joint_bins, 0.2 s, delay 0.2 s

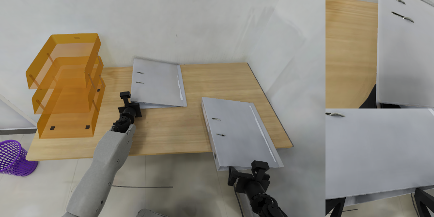R joints 30 -30 15 127 -32 -28 -22, 397 -174 32, 82 17 -55, 16 -98 -7, 87. L joints -9 16 1 -101 33 23 -23, 591 370 25, 87 24 -42, 32 -94 14, 3. Torso joints -362. Base. Head 16 55. Camera 139 73 694, 56 17 -81, 28 -96 -1

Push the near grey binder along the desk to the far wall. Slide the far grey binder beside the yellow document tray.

127 128 129 127 128 126 128 250 124 132 132 127 130 128 132 0 128 128 128 128 128 128
